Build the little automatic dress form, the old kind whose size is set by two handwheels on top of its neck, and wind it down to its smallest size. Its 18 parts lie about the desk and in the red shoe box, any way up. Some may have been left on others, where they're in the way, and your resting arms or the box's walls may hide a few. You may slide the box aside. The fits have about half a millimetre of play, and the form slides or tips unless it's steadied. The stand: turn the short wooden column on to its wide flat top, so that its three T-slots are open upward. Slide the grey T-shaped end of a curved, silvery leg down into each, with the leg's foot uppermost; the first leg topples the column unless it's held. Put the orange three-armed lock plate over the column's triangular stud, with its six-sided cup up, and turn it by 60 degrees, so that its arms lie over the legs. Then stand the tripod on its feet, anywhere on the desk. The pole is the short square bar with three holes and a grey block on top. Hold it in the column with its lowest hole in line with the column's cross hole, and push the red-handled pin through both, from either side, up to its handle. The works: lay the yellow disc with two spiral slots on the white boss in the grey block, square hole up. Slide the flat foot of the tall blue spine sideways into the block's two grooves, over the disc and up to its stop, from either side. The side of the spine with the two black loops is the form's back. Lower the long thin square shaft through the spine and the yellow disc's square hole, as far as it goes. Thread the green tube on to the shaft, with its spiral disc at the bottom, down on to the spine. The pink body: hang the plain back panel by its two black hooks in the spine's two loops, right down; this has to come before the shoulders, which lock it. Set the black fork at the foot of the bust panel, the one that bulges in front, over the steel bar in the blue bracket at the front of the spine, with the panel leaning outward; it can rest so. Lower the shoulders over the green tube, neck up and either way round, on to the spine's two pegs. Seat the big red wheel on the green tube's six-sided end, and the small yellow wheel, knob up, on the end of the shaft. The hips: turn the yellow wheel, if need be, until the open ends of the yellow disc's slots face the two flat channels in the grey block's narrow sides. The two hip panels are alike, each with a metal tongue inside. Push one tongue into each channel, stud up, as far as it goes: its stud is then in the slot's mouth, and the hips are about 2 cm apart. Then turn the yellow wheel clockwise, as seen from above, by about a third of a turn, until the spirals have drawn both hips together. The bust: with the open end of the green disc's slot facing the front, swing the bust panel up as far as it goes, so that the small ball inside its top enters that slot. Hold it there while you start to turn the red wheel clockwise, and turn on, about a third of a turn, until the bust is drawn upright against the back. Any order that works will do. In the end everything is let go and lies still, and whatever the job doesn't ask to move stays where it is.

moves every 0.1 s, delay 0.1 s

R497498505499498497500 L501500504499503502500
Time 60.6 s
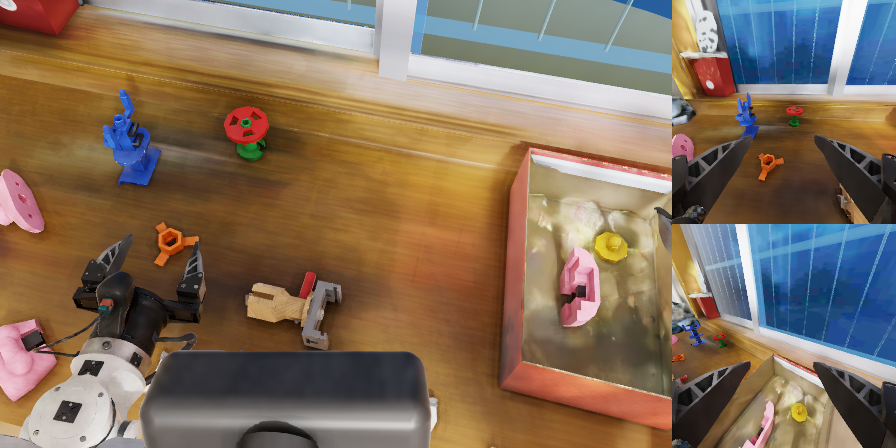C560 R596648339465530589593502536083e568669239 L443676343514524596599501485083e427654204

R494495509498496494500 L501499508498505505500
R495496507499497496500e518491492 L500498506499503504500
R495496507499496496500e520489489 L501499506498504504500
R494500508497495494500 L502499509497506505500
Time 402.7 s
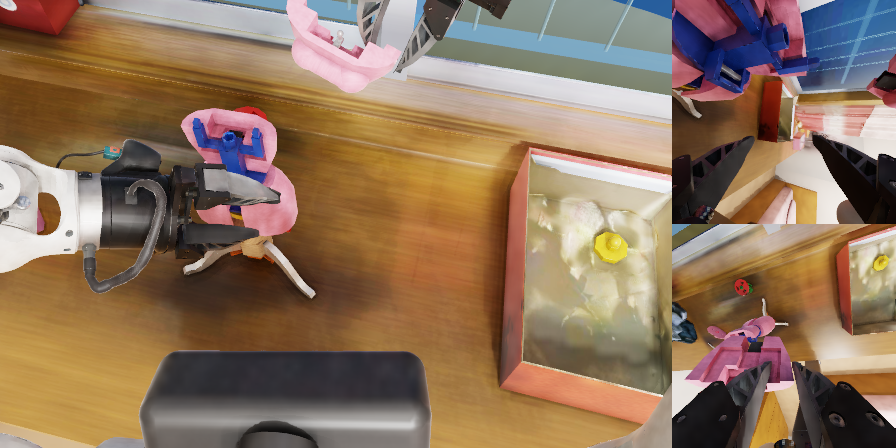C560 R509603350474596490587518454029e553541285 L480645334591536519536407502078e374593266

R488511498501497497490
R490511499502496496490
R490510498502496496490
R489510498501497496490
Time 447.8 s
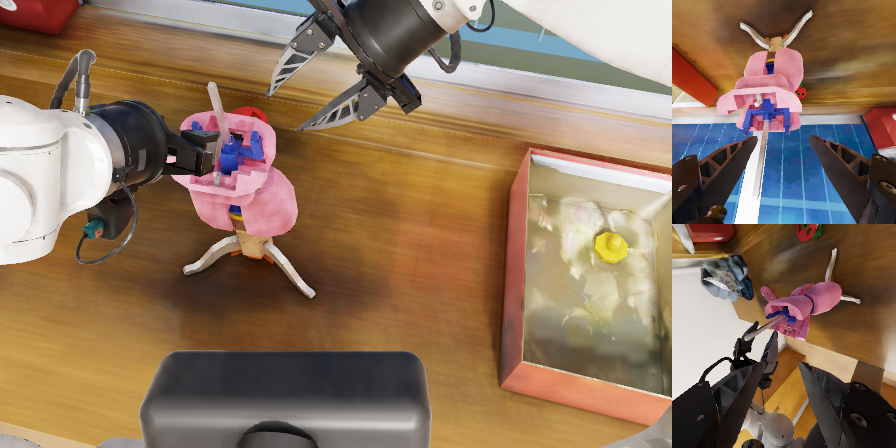C560 R487617347425563481565567465045e586578301 L459631356528567569406503535074e374592267

L465508514502509493500
L478505509501505496500
L478509508501504497500
L475512510503509496500
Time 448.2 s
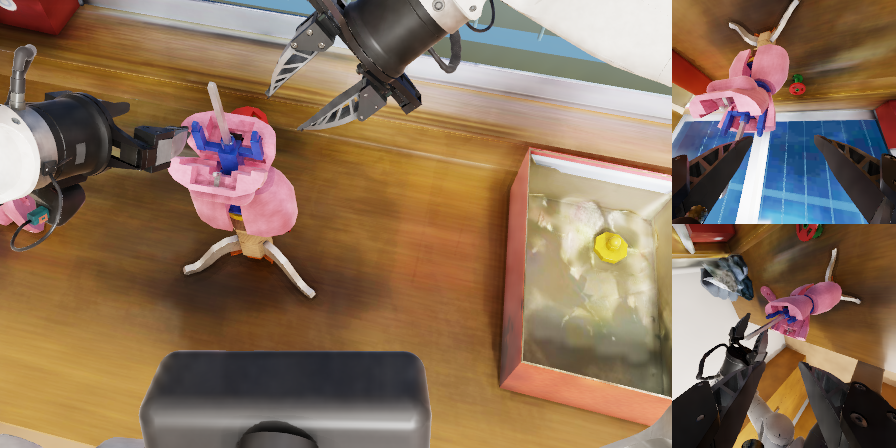C560 R487617347425563481565567465045e586578301 L449633360540562568412507546081e372604256

L466517512502508495500
L477510508501504497500
L482516509500504498500
L483523511501507498500
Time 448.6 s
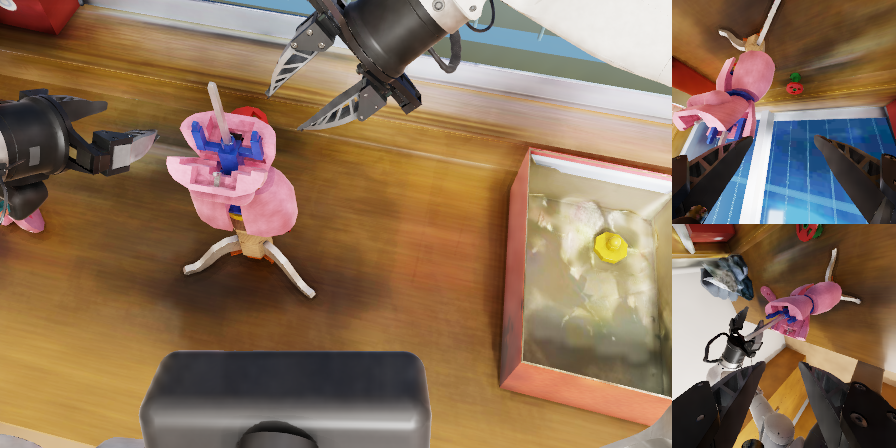C560 R487617347425563481565567465045e586578301 L440638364551557565418509556081e372609252

L476531512501507499500
L484519508501504500500
L492521510499502501500
L500527514499504502500
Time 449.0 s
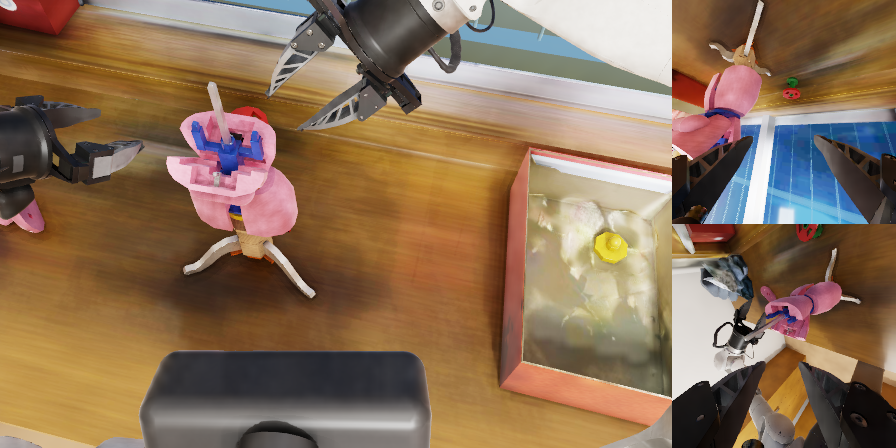C560 R487617347425563481565567465045e586578301 L434647368557555561423509563081e372607254

L498535516498504502500
L497521510499503501500
L501520511499501502500
L508524517499502503500
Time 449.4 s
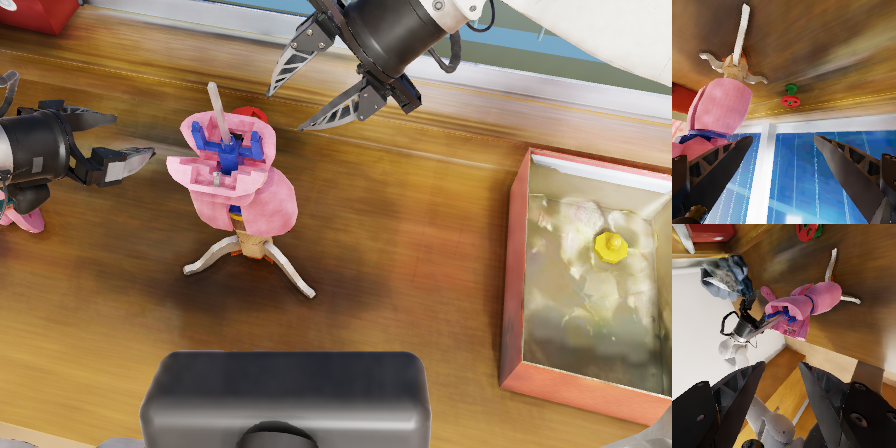C560 R487617347425563481565567465045e586578301 L435657373559557558426507567081e373600264

L511529519498502504500
L504519513498500503500
L506518513498501503500
L511521519498501503500
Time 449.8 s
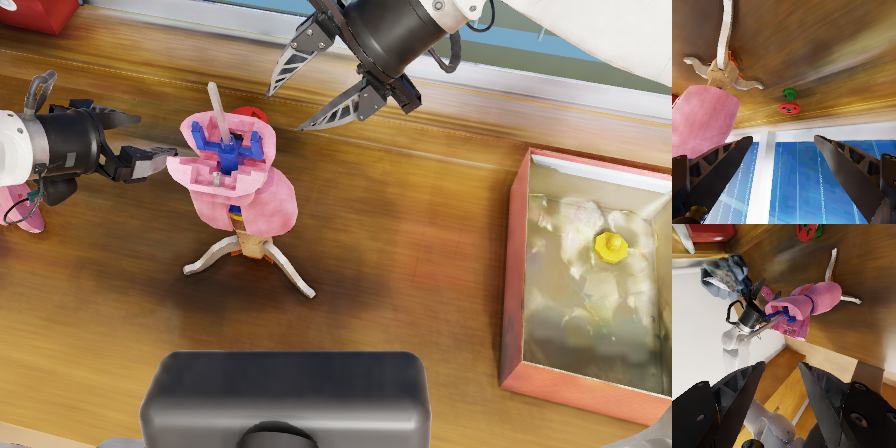C560 R487617347425563481565567465045e586578301 L439666379558561555428506569081e377595277

L515524522498501504500
L508515514499500503500
L509514514499500503500
L514518520499500503500
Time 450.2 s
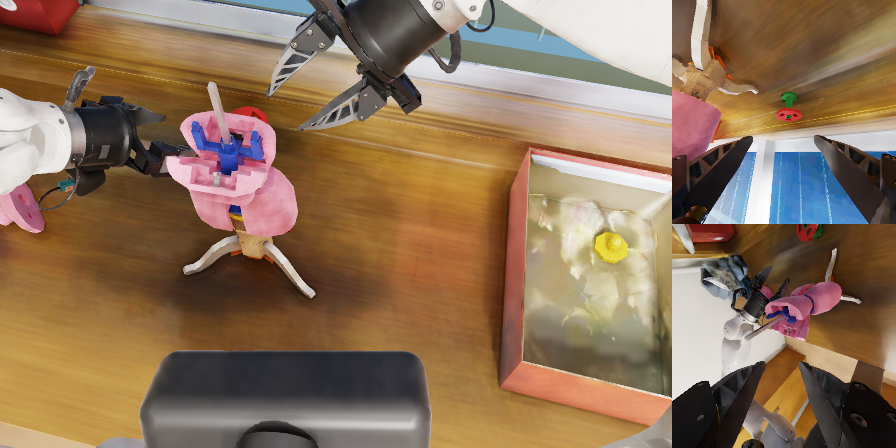C560 R487617347425563481565567465045e586578301 L445674386555565552429504570081e383594289

L518519522499501503500
L509513515499500503500
L506510513499499503500
L507510513
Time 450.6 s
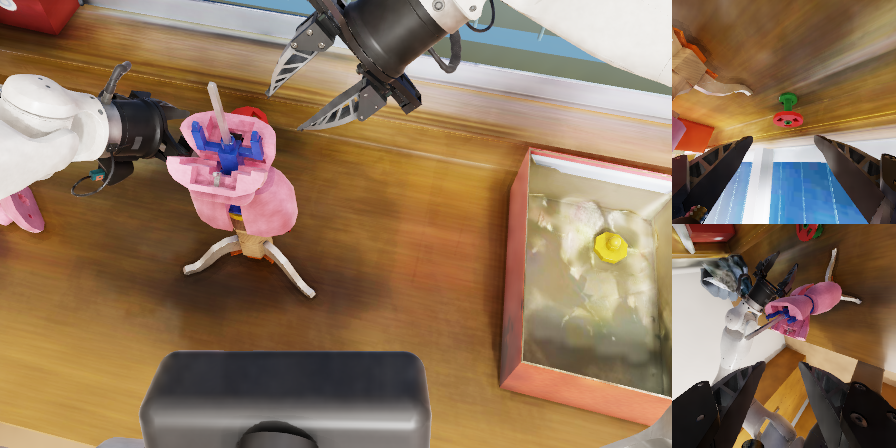C560 R487617347425563481565567465045e586578301 L451680393553568551429503571081e390595299

L509509512499500502500
L505508510
L504505509
L503505506
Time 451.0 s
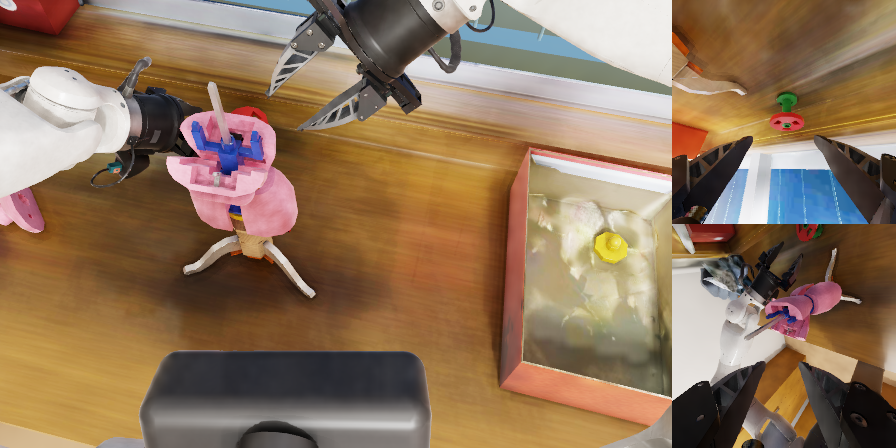C560 R487617347425563481565567465045e586578301 L454684397552570550429502571081e395596304

L504503506500500501500
L503503506
L503503506
L502504505499500501500
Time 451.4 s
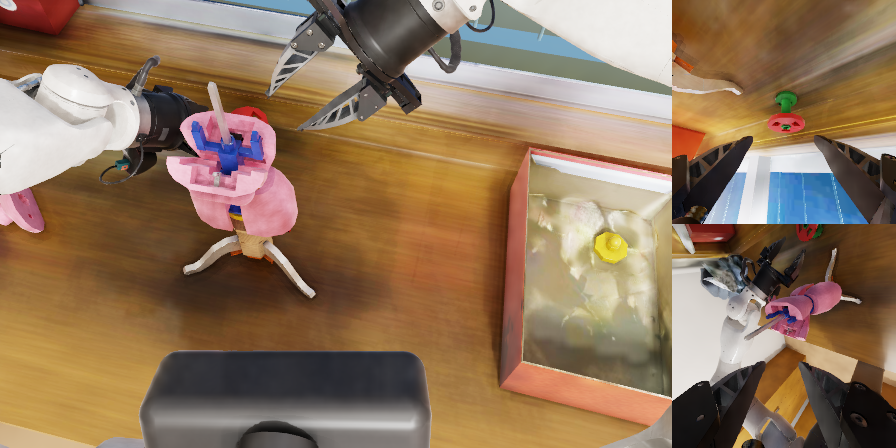C560 R487617347425563481565567465045e586578301 L456686399551570550429501571081e397597306

L502502504
L500500502
hold
hold
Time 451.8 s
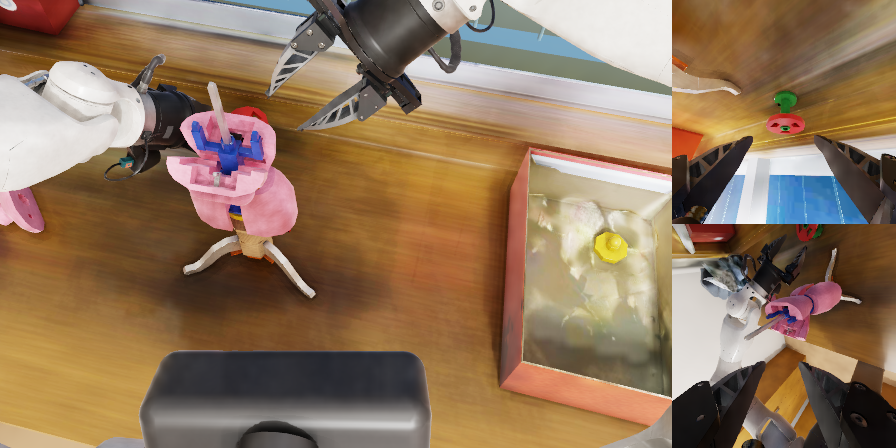C560 R487617347425563481565567465045e586578301 L457687400550571549429501571081e399598308

hold
L501504503
L503508505500499501500
L508512508
L508514510501499501500
L505512508
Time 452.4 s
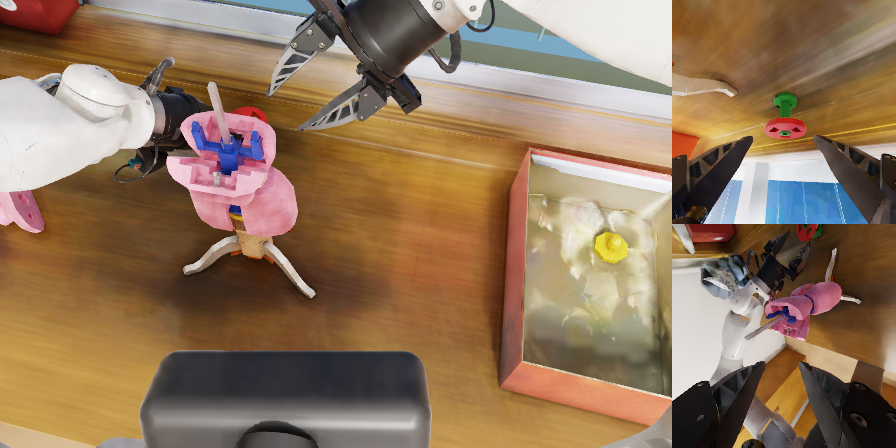C560 R487617347425563481565567465045e586578301 L459691402549571550429500570081e402600310

L504509507
L504507507
L505506506
L504505506
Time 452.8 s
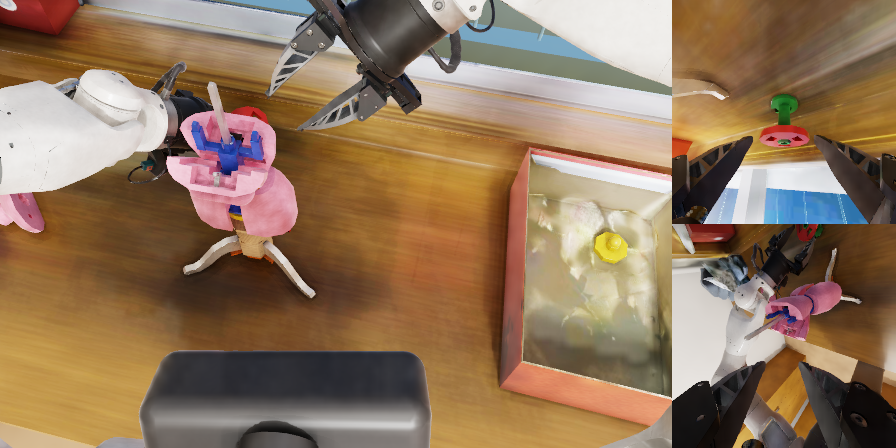C560 R487617347425563481565567465045e586578301 L461695404549572550428500570081e406603312

L503503504
L502503504
L503504504
L505504504
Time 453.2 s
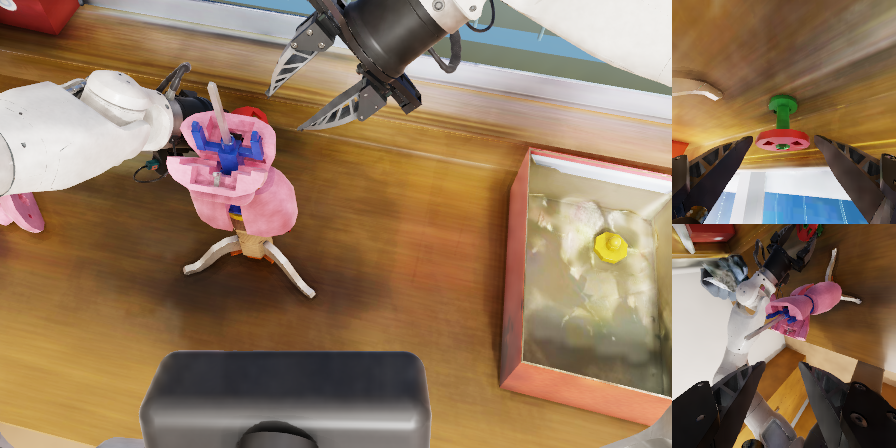C560 R487617347425563481565567465045e586578301 L462697406549572550428500570081e408605313

L502502503
L501500502
L500499501501500500460
L501499500501500500460
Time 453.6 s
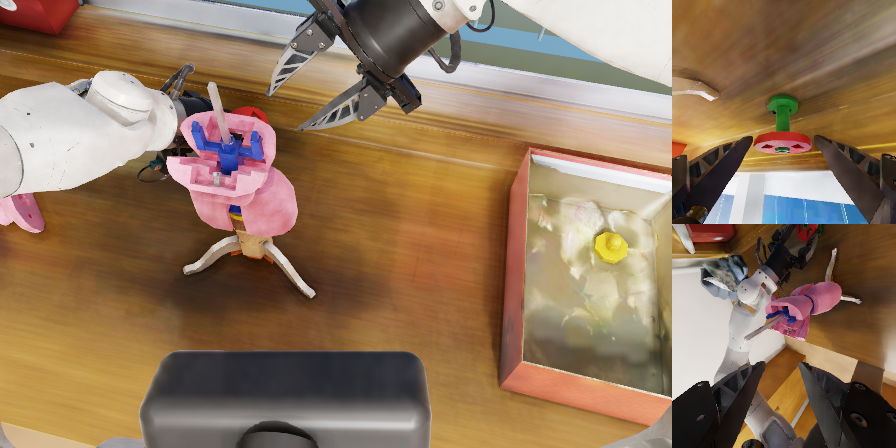C560 R487617347425563481565567465045e586578301 L463697407549571550428499570075e409606314

L501500500500500500460
L499499500500500500460
L499499501500500500460
hold
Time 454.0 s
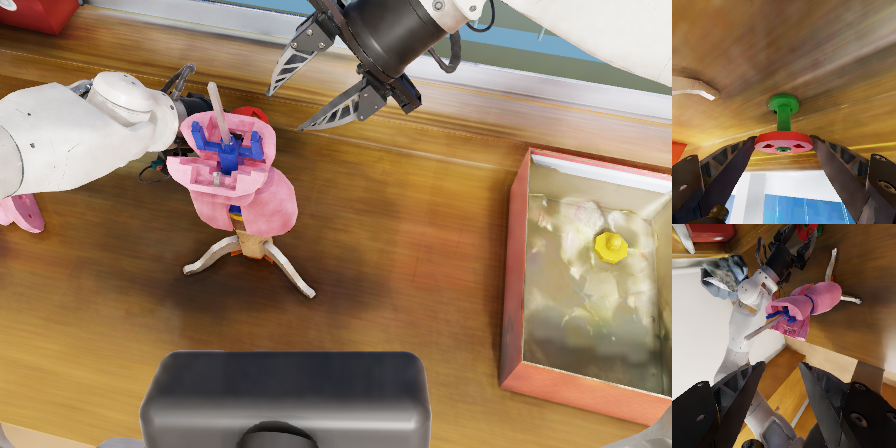C560 R487617347425563481565567465045e586578301 L463697407549571551428499570068e409606314

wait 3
L500498500
L500497500
L500494500
L499492500
L500488500
L500487500
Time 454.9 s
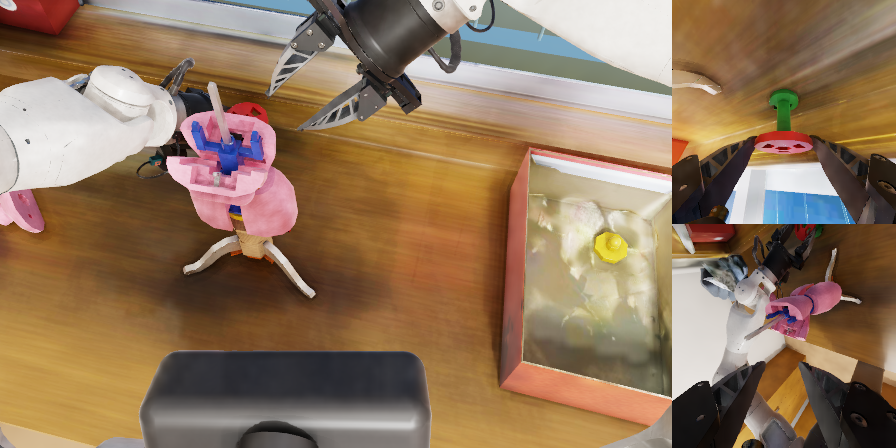C560 R487617347425563481565567465045e586578301 L463695407549571550429499570068e408604314

L499492500
L499497500
hold
hold
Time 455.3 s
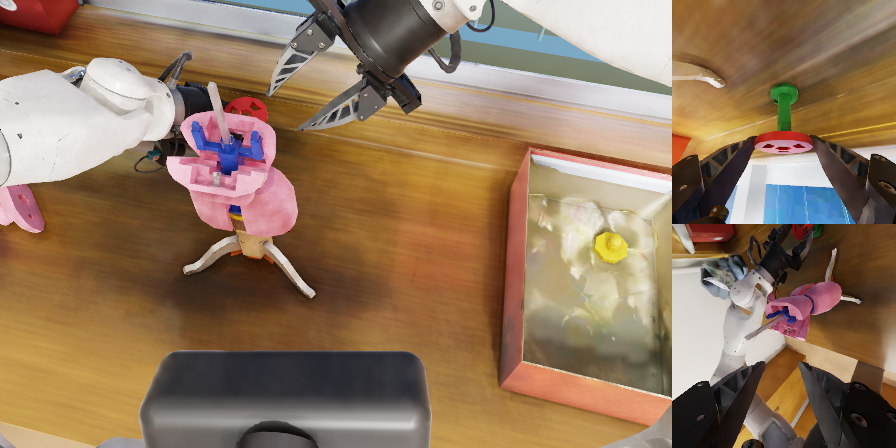C560 R487617347425563481565567465045e586578301 L463692407549571550429499570068e407602313

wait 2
L493497496
L487495491
L478500487500498500490
L474507484500496500490
L471511482499496500490
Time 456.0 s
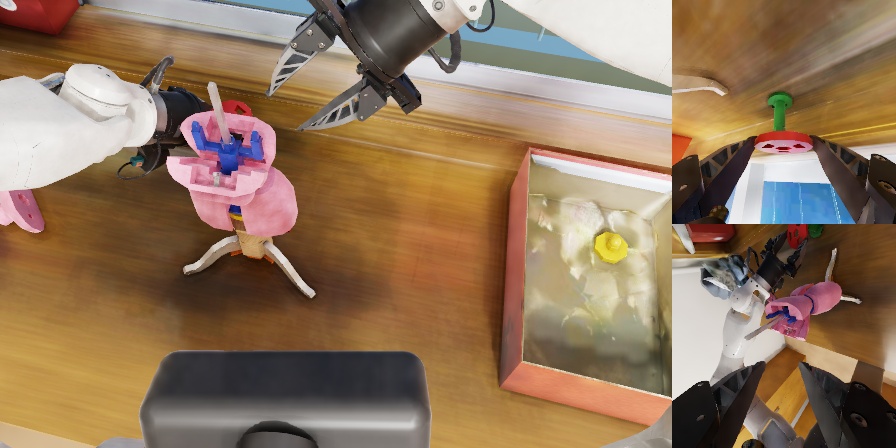C560 R487617347425563481565567465045e586578301 L456691403547571552427499568068e402600310

L484507488
L483506489500498500490
L477508485501497499490
L469513482500495500490
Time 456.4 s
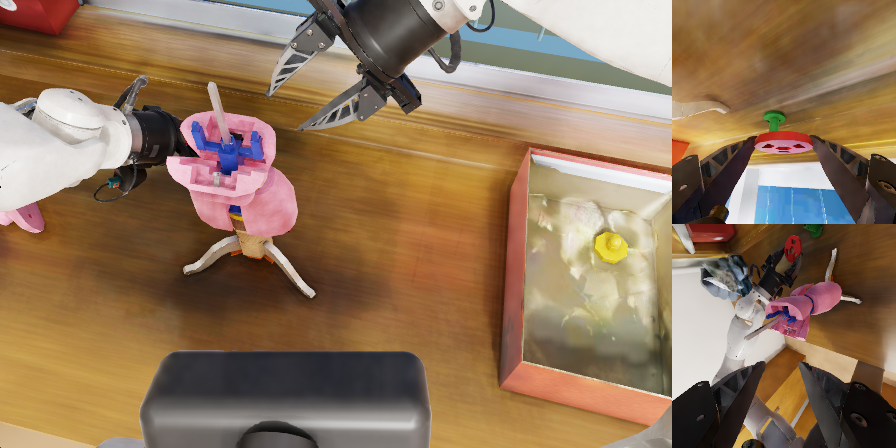C560 R487617347425563481565567465045e586578301 L447694398545571554424500565068e396600305

L482509488
L483507488500498499490
L476508486500497499490
L469513482499495500490
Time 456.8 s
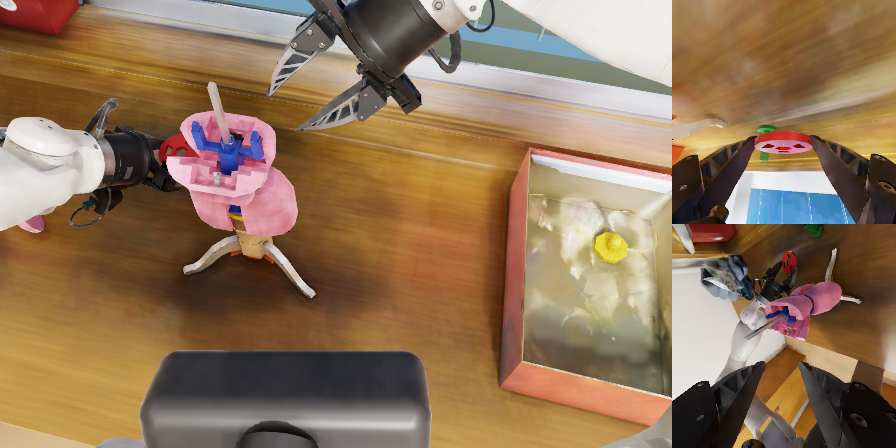C560 R487617347425563481565567465045e586578301 L437698392543571556421500561068e391601300

L483507488
L484508489500498500490
L482508489500498499490
L479511487499497500490
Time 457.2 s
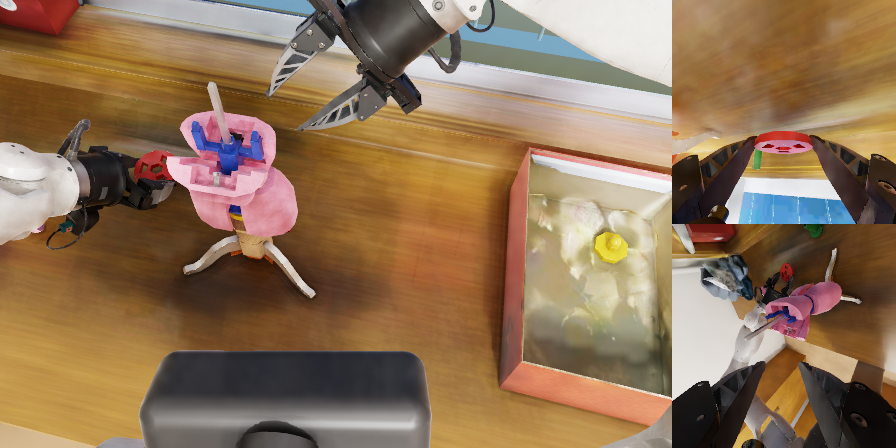C560 R487617347425563481565567465045e586578301 L428702387540571558418500557068e386602295

L484508490500498500490
L489505494
L494508495e502500502
L496509498500499500490
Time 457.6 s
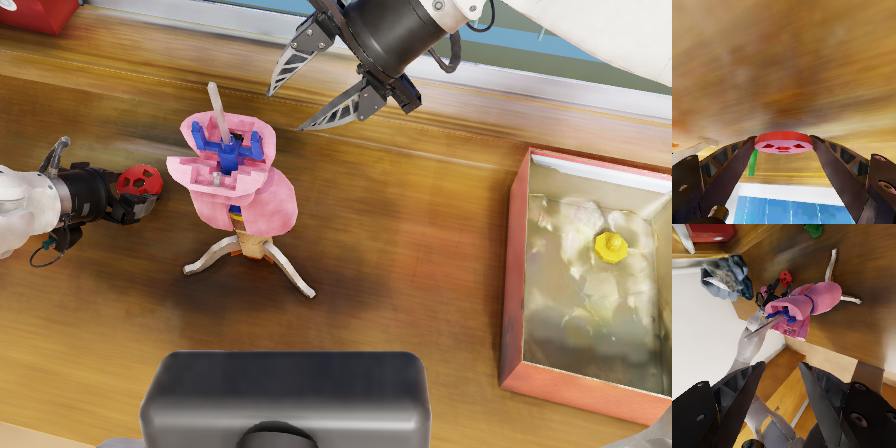C560 R487617347425563481565567465045e586578301 L421705384539571559416501555068e384603292

L498509499
L498507500
L498507500
L499506500
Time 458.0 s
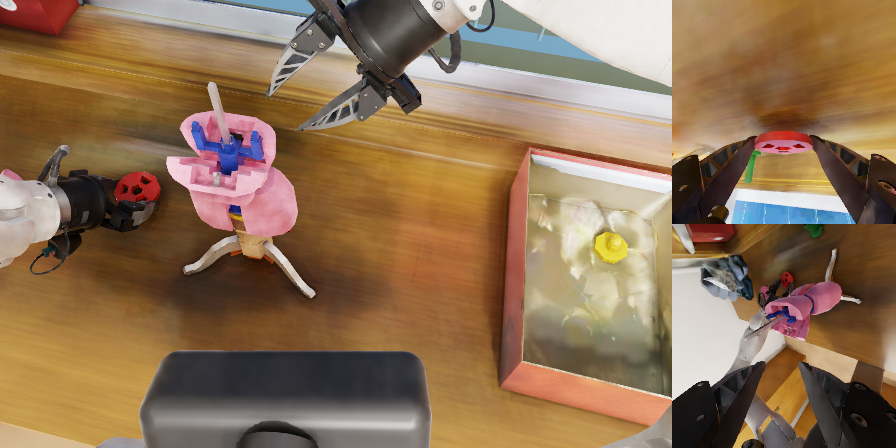C560 R487617347425563481565567465045e586578301 L420708383538571559416501554068e385604294

L499507499
L500504500
hold
L502500501
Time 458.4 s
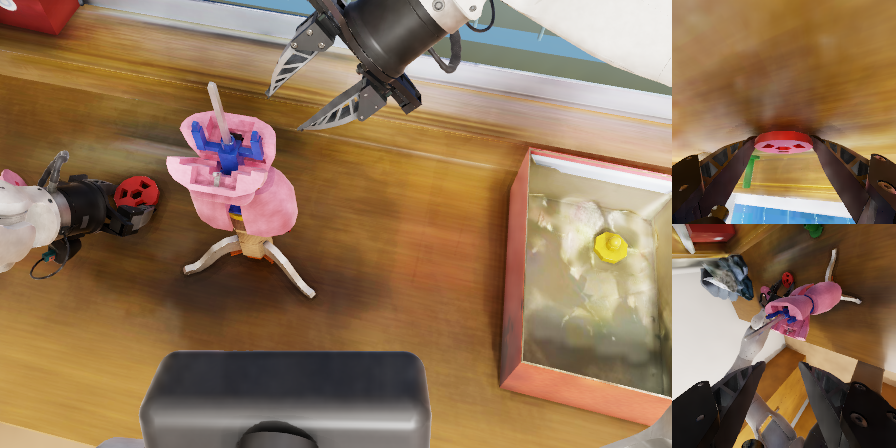C560 R487617347425563481565567465045e586578301 L419711382538571559416501554068e386605294

L502500501
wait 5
L501501500
L500502500
L500503500
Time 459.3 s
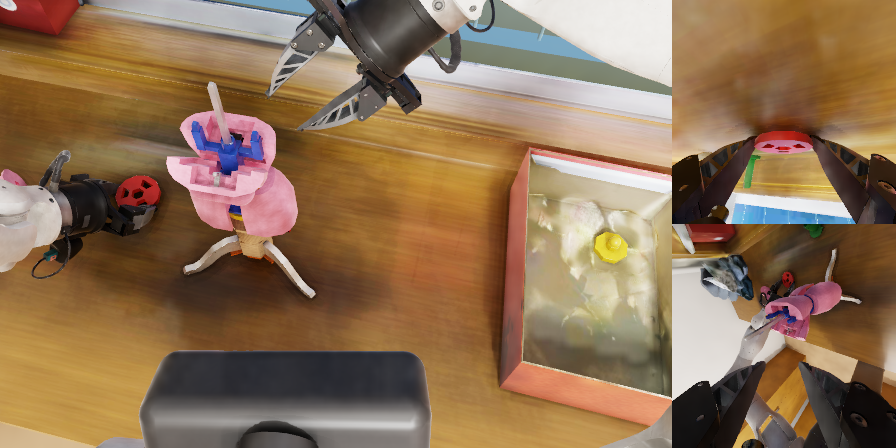C560 R487617347425563481565567465045e586578301 L420711383539571559416501554068e386605295

L500503500
L500503500
L500503500
L500504499
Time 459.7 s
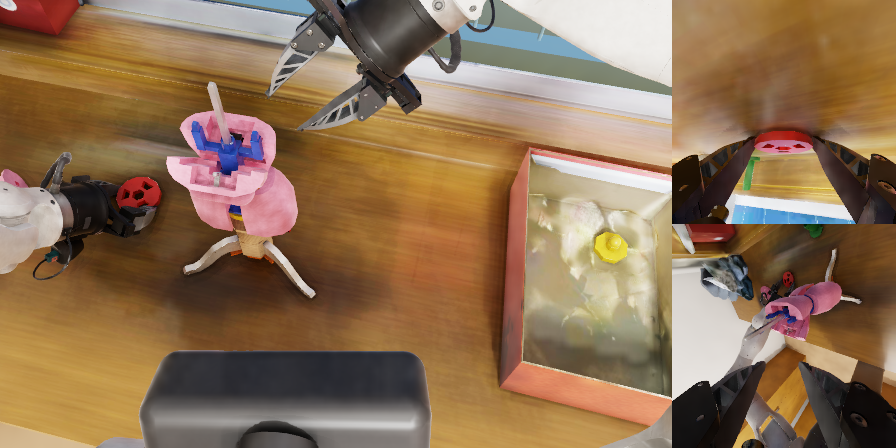C560 R487617347425563481565567465045e586578301 L420712383539571559416501554068e386606295

L500500500
L500500500
hold
hold
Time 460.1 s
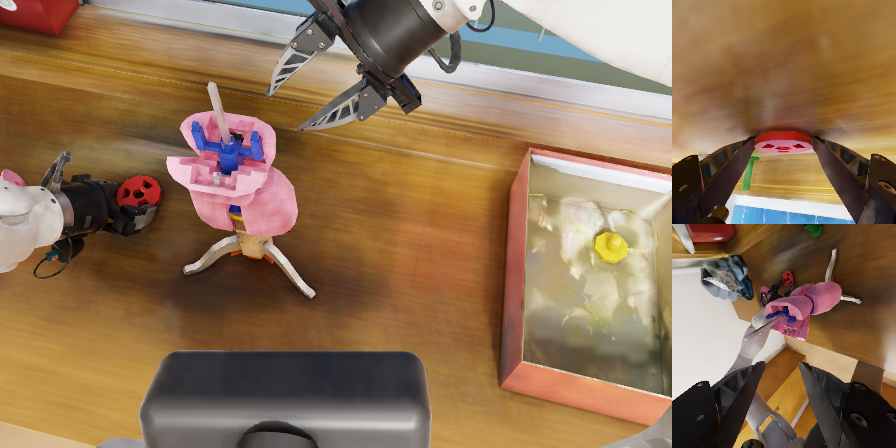C560 R487617347425563481565567465045e586578301 L420712383539571559416501554068e387606295

L500500499501500500516
L500500499501500500516
L499501499500500500513
L498502499
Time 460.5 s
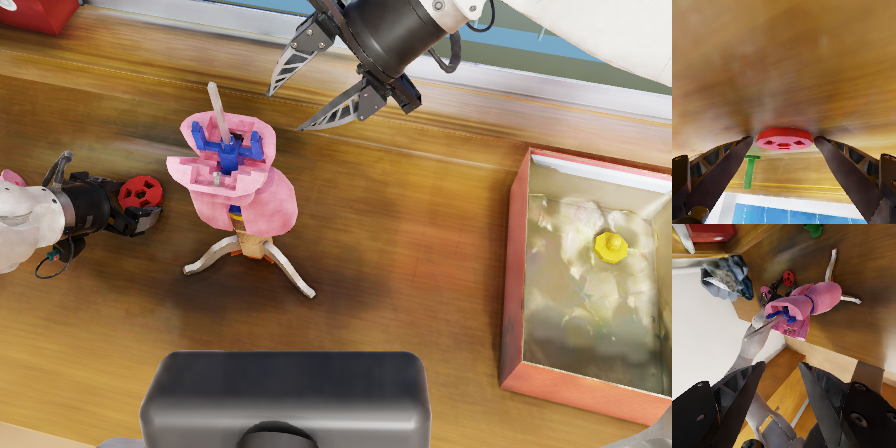C560 R487617347425563481565567465045e586578301 L420711383539570560416501554081e387606295

L498501499
hold
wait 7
L498496496
L495492493
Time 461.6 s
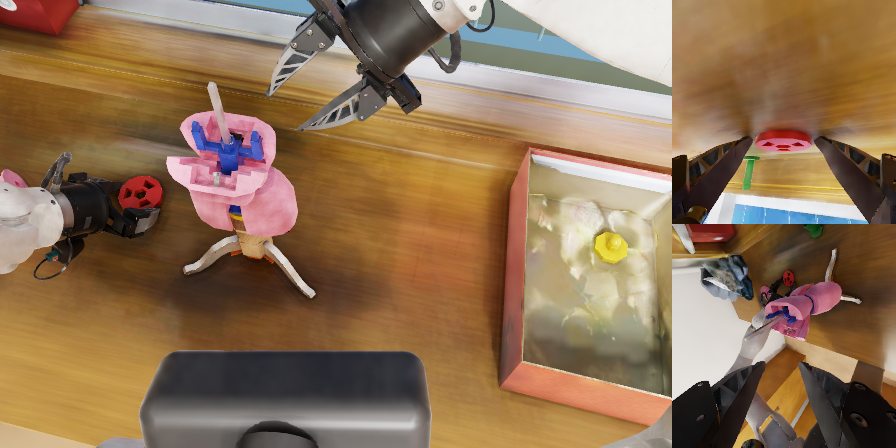C560 R487617347425563481565567465045e586578301 L420711383539570560416501554082e386606295

L501486494501502500473
L509481497501504500473
L521484507500506500485
L529490515500507500500
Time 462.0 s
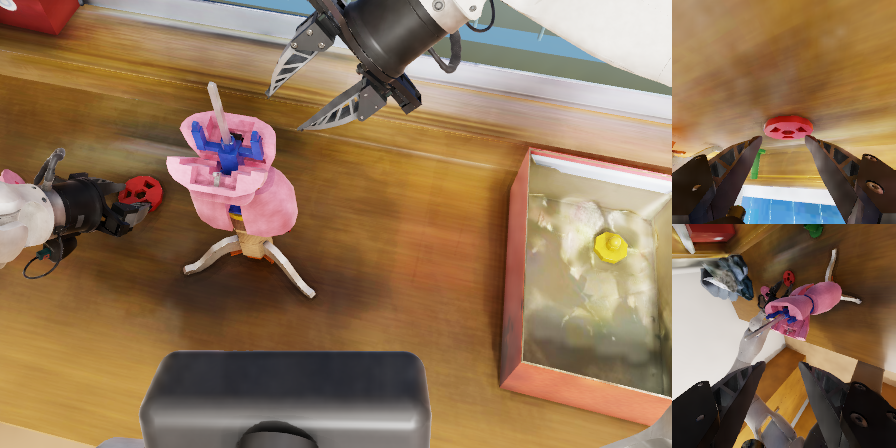C560 R487617347425563481565567465045e586578301 L421706381541570558418500558056e385603292

L529493518501506500500
L526495518501506500500
L528495518500507501500
L527494518500506501500
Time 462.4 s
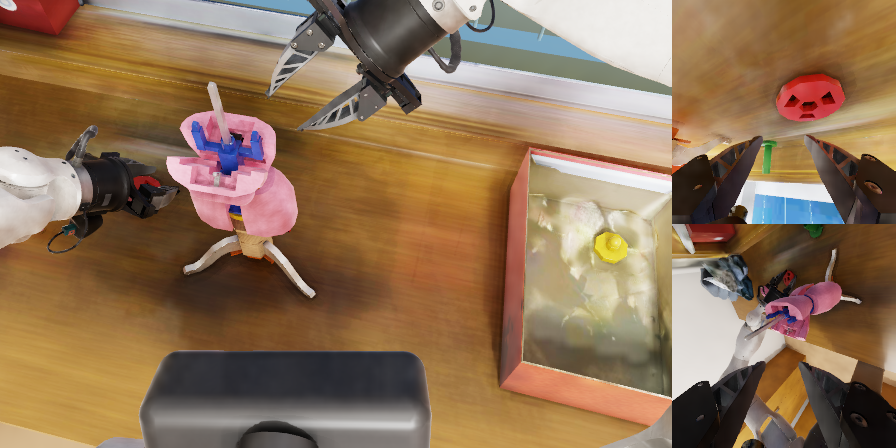C560 R487617347425563481565567465045e586578301 L433703387546570554424500565056e390602299

L526494518500506500500
L526495517500506500500
L525494517501506501500
L515497511501504501500e514499512
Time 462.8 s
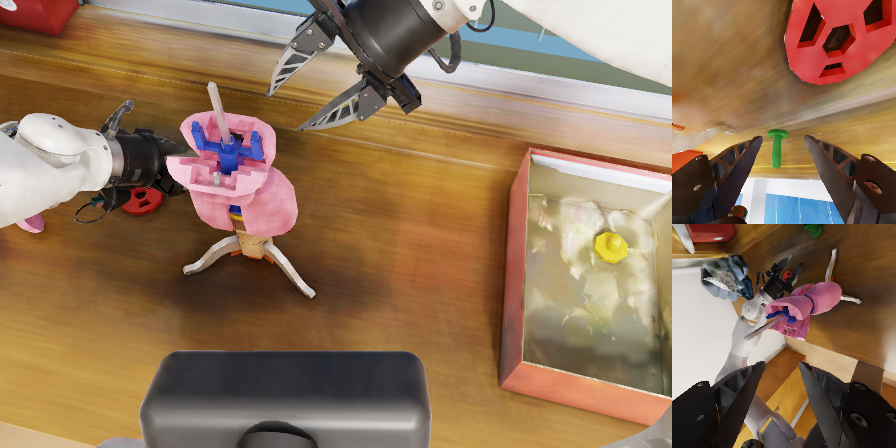C560 R487617347425563481565567465045e586578301 L445701394551571549431500572056e397603306

L512498509500503500500
L511498509500503500500
L513497509
L510498507500502501500
